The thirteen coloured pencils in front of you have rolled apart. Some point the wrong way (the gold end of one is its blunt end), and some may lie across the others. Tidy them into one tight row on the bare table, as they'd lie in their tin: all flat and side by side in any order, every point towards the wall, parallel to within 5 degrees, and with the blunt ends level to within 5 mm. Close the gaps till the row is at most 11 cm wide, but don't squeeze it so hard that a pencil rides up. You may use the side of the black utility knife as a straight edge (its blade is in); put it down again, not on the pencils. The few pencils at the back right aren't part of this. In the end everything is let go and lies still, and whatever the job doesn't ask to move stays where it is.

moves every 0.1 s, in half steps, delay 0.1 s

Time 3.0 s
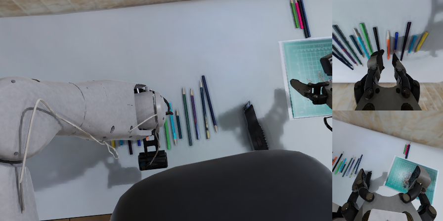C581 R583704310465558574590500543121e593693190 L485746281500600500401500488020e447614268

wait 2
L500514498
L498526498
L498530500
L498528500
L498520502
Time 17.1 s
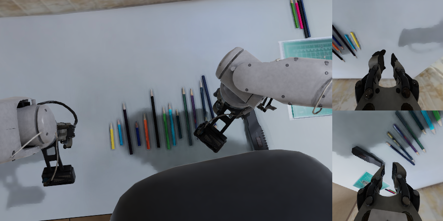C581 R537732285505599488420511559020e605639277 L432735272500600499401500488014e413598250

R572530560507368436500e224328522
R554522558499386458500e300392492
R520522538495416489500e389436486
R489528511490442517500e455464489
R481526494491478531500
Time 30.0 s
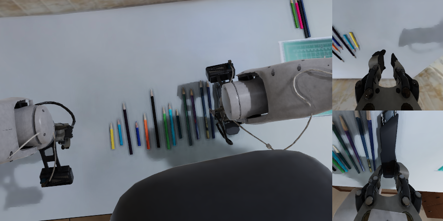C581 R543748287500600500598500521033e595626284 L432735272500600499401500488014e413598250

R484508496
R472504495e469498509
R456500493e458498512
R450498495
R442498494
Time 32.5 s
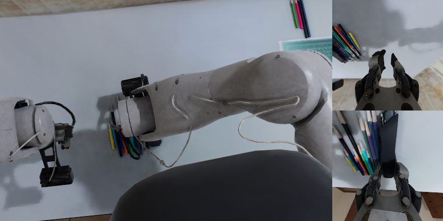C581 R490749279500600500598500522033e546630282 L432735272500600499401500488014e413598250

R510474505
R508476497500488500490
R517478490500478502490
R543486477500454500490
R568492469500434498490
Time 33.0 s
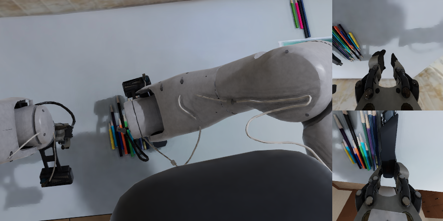C581 R494744278499600500594501534033e547622282 L432735272500600499401500488014e413598250

R589496458500416498490 L514504500500500500540
R600496455500404498490 L528508499500500500540
R608496452500400496490e520458498 L567518497500500500540
R606498453502402496490e522470498 L595526494500500498540
R592498452498416498490 L626534490500504498540
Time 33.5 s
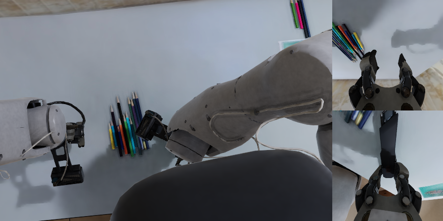C581 R516744268499600501538500592033e549610281 L439737272500600500401500486063e416601253

R583498457498424498490 L638540487500504498540
R557498474500446498490e504486496 L634538489498504498535
R540498482500468496490e515500506 L618532491498502498522
R515500490500488500490 L583522495500500498509e530548519
R505500492 L553514494e515536510
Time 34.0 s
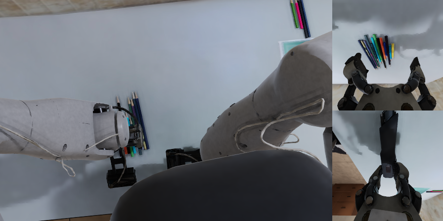C581 R530743261500600500489500599033e551606280 L469746270500600500401500487120e428614263

L525508497
Re510504505 L510502499
Re510504505
R496500496
R496500496
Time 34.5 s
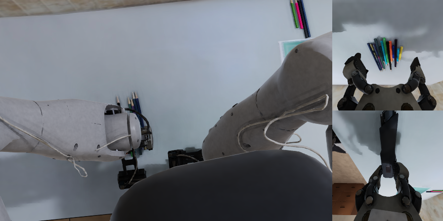C581 R531743261500600500489500599033e552607281 L473747270501600500401500487120e429618264

R496500496
hold
hold
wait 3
L503514512500496500500
L505528527500492500500
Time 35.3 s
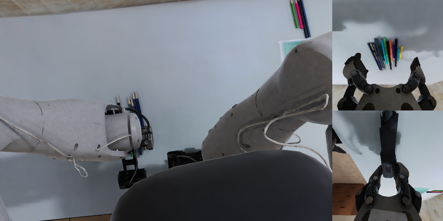C581 R531743260500600500488500599033e552607281 L473747270500600500401500487120e430618264

L504532519
L502528504
L500520498
L498514500
L498506500500500500487
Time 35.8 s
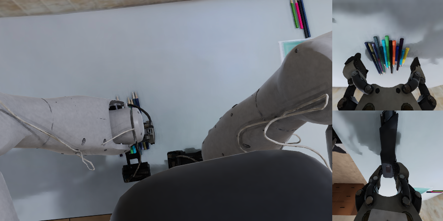C581 R531743260500600500488500599033e552607281 L474753273500600500401500484120e432623265

L498502498500500500487
L498502498500500500491
hold
hold
hold
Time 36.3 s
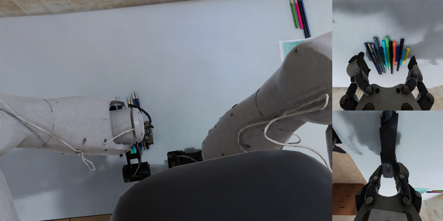C581 R531743260500600500488500599033e552607281 L474754273500600500401500484108e432624265

hold
L498500500498500500489
L500500500498500500489
L500500502500500500492
hold
hold
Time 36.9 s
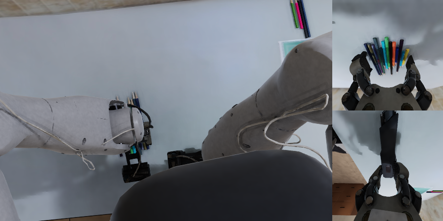C581 R531743260500600500488500599033e552607281 L474754273501600499401500484098e432624265

hold
hold
L500500502500500500492
L500500502500500500492
L500500500500500500494
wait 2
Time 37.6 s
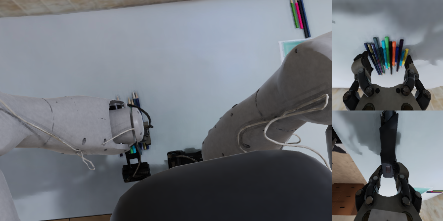C581 R531743260500600500488500599033e552607281 L474754273501600499401501484091e432624265

hold
L500500500500504500500
L500500500500508500500
L498500500500510500500
L498500498500512500500
L498500498500510502500
L498500498500508502500
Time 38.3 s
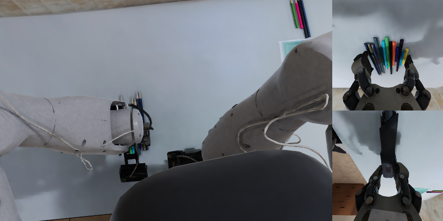C581 R531743260500600500488500599033e552607281 L474754274501600500400501491091e433623266

hold
hold
hold
hold
L498500498498500500518
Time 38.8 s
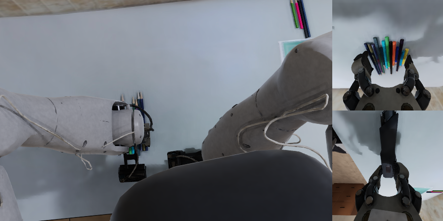C581 R531743260500600500488500599033e552607281 L474754274500600500400500494091e434622266

L498500498498500500518
L500482502500500500513
L502464504
Re515506506 L488460503
Re517506508 L474464501
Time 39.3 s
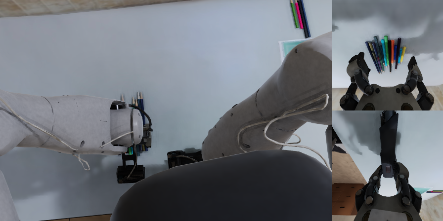C581 R531743260500600500488500599033e552607281 L473750273500600499400500494108e432619265

R486500496 L434474497
R472500495 L406484494
R437500491 L372476490
R409500486 L360464489e416446440
R375502480e468550500 L350456490e415442430
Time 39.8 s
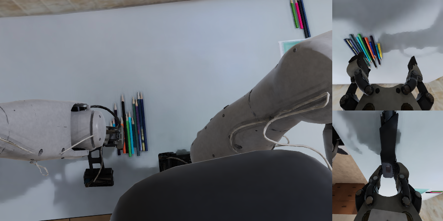C581 R526743259500600500489500599033e552609281 L456745271501600499400501495108e422610260

R363502479500500502490e466564500 L354456488
R352502474 L368460492
R356502474 L382466493
R370502476e452570481 L416476499
R384502477500500502490e466578484 L445484502
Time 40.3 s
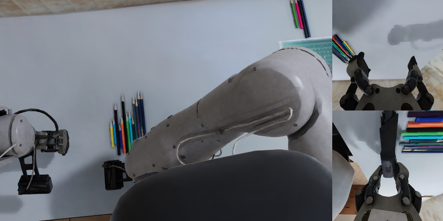C581 R491743254500600501489499599033e538622278 L420734267501600499400501495108e406597244

R418510479498504502490 L478492502
R445518486 L492496503
R479522494e500550496 L500498504
R494526499e516554504 L500498504
R498522500
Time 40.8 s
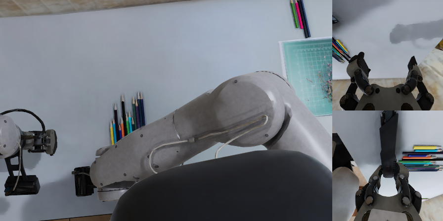C581 R476747251500600501489499599033e533635275 L415733267500600499400500494108e405595241

R499516510
R498508518
R500504520e521528508
R499502524e527532511
R498502522
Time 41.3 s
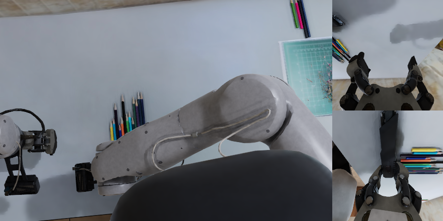C581 R475749254500600502488498599033e536641276 L415733268500600499400500494108e405595241

R497502528
R496500532
R496500534e517520506
R496500536e520524504
R497502528
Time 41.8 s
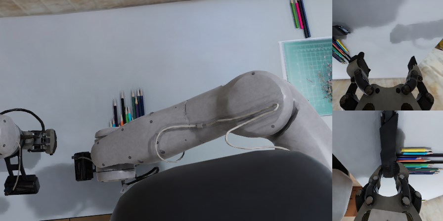C581 R475749261500600501489499599033e539645277 L415733268500600499400500494108e405595241

R499502530
R499500526
R498500522e512516501
R498500514e510516501
hold
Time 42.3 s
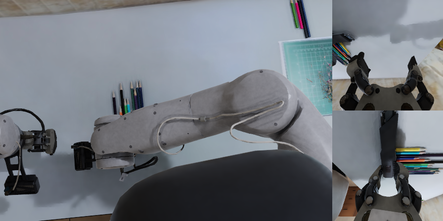C581 R474749266500600501489499599033e541647277 L415733268500600499400500494108e405595241

hold
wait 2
R501496492
R502492482
R502484484
R501476494e513502506
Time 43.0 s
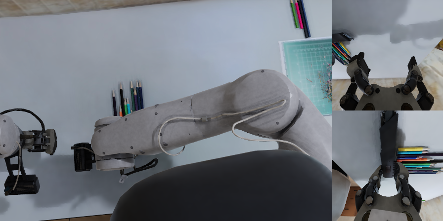C581 R474749264500600500490500599033e543648278 L415733268500600499400500494108e405595241

R512476503500506500490e527504511
R524482499498514502490
R558488502498526500490
R584492505500536500490
R608496510500546500490
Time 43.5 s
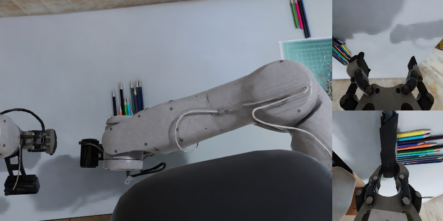C581 R482744265500600500504500600033e552648281 L415733268500600499400500494108e405595241

R622498509498550500490
R628500510498552500490e640520505
R628500510500554500490e646524492
R629502502498556502490
R628500504498556502490
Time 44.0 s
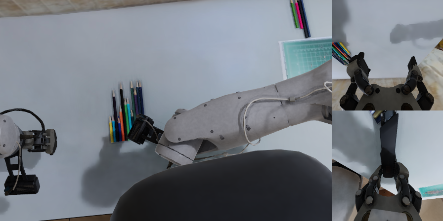C581 R512744267500600501549499587033e583651283 L415733268500600499400500494108e405595241

R630500506498556500490
R630500506498556500490
R630500506498556500490e638506415
R630500506498556500490e630502400
R618502503498552500490
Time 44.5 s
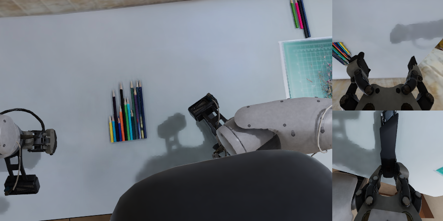C581 R540744270499600501581500558033e613652271 L415733268500600499400500494108e405595241

R606502502500546498490
R572508502500532498490
R548516501500520500490
R522522500500508500490
R510524499
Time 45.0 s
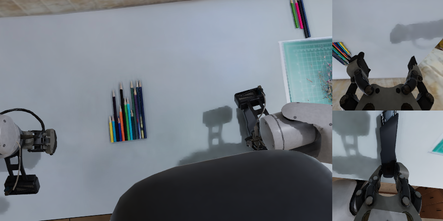C581 R562746271500600501596500528033e631650253 L415733268500600499400500494108e405595241

R498518498
R498514498
R498508498
R498506498
R498504498500500500526
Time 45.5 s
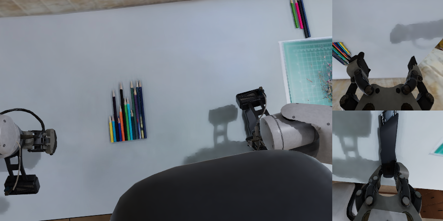C581 R563749271500600501596500527033e631651253 L415733268500600499400500494108e405595241

R500502498500500500526
R500500500500500500520
hold
hold
hold
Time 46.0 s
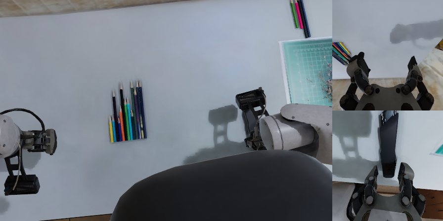C581 R563749271500600501596500527058e631651253 L415733268500600499400500494108e405595241

R500490500
R500480500
R498454500
R498436500
R498426504
R499424506
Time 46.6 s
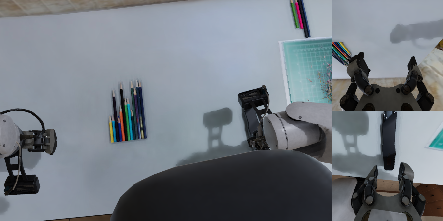C581 R563740270500600499596500527058e633647252 L415733268500600499400500494108e405595241

R499444506
R499462506
R498482502e506510485
R498494500e503514488
R497502492
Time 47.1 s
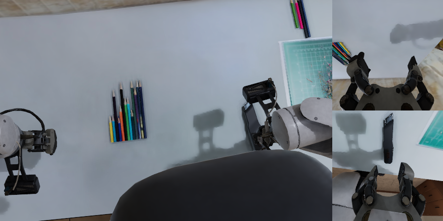C581 R563730272499600501596501528058e635645249 L415733268500600499400500494108e405595241

R499500494
R496500496e500490504
R495500493e499482510
R496500496e498478514
R496500498e498476514
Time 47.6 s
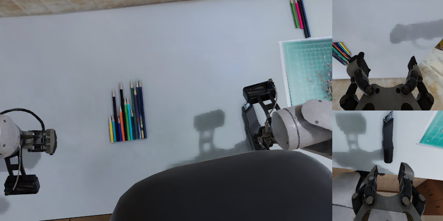C581 R563730271499600500596500527058e635648247 L415733268500600499400500494108e405595241

Re500476514
Re500476514
Re500476514
Re500476514
Re500476514
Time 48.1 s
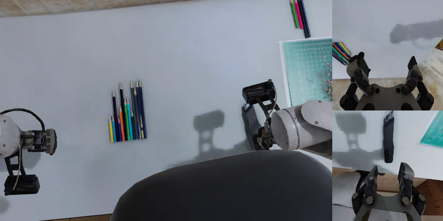C581 R563730271499600500596501527058e635648247 L415733268500600499400500494108e405595241

Re500476514
Re500476514
Re500476514
Re500476514
Re500476514
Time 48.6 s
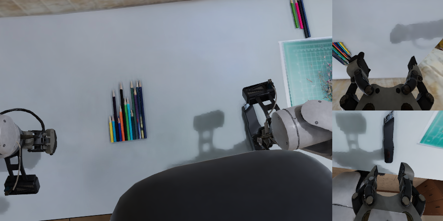C581 R563730271499600500596501527058e635648247 L415733268500600499400500494108e405595241

Re500476514
Re500476514
Re500476514
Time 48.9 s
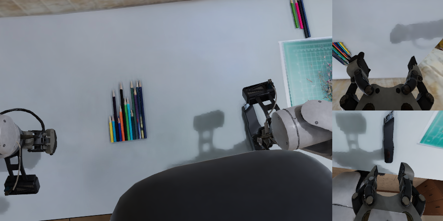C581 R563730271499600500596501527058e635648247 L415733268500600499400500494108e405595241

done
